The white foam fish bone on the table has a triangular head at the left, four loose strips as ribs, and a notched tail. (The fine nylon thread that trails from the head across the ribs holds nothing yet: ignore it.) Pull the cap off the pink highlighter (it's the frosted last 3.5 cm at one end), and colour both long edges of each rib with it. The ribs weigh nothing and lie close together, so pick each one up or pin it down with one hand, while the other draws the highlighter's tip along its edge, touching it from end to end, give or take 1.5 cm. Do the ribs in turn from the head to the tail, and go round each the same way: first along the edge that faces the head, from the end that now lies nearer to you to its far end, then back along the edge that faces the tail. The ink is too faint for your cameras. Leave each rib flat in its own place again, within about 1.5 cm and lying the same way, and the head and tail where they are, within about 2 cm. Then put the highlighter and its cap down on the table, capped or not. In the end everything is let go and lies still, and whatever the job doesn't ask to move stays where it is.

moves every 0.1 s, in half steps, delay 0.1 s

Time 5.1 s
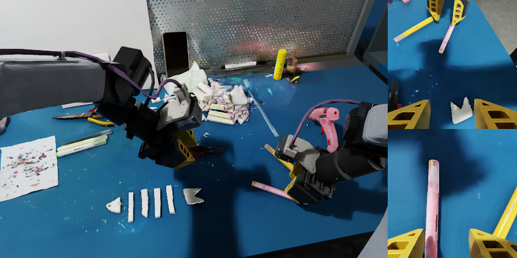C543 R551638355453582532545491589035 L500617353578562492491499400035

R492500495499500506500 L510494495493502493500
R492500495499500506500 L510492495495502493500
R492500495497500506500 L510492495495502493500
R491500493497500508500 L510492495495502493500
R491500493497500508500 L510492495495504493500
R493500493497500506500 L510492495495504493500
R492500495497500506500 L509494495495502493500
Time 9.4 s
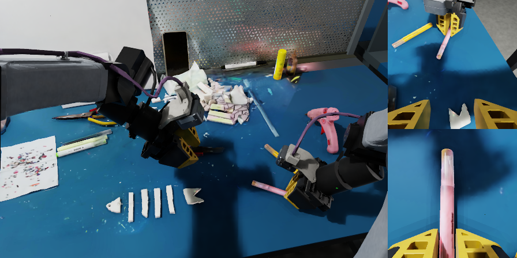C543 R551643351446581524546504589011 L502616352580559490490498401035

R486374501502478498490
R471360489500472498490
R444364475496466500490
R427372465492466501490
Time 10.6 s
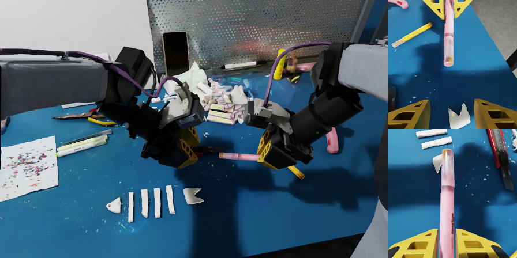C543 R530614352441581506515504599011 L502616352580559490490497401035

R480472496
R482474498
R480476500
R480478502506502499490
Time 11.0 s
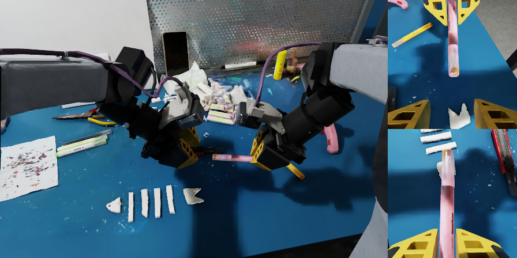C543 R527614351441581504514505599011 L502616352580559490490497401035

R480480502506502499490
R486480503506502499490
R490480501506502499490
R494480499506502499490
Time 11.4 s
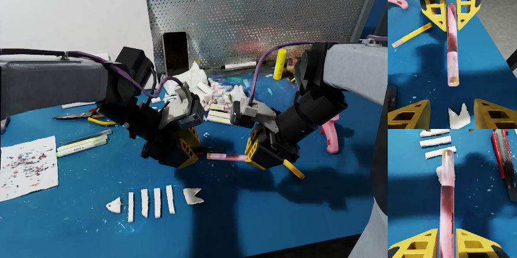C543 R526614352441581504514505599011 L502616352580559490490497401035

R494480497506502499490
R494480497506502499490
R494480495506502499490
R494480495
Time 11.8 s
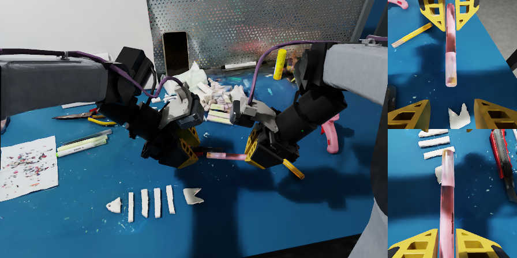C543 R526614352441581505515505599011 L502616352580559490490497401035

R494482495
R495482493
R495482493
R495482493
R495482493
R495482493
R495484493
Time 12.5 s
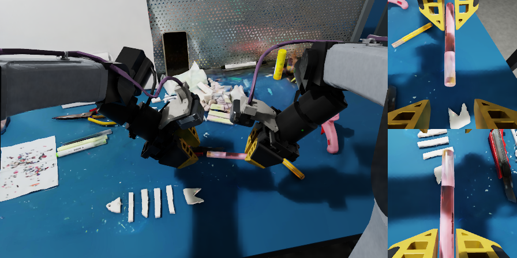C543 R525613352441581506515504599011 L502616352580559490490497401035

R497486494
R498494496
hold
hold
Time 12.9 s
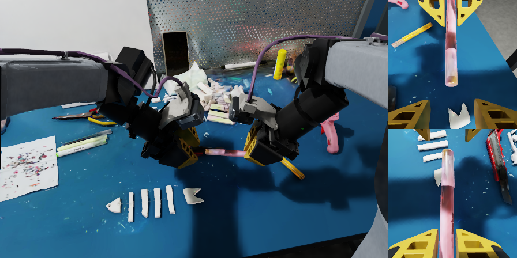C543 R525612352441581507515502599011 L502616352580559490490497401035

hold
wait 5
R500500500 L512500499
R498502500 L524500498
L536502497
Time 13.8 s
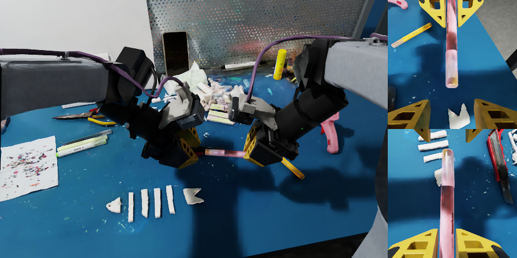C543 R525612352441581507515502599011 L503616351580559489489496401034

L542502500
L537500509
L531500515506496501500
L518500520508494501500
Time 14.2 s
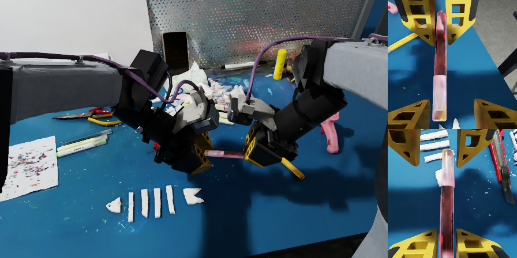C543 R524612351442581507515503599011 L509617348580559485487493401034

L508500523508494501500
L502500522510494501465
L500500520510496503466
R502500504 L501500514506498501487
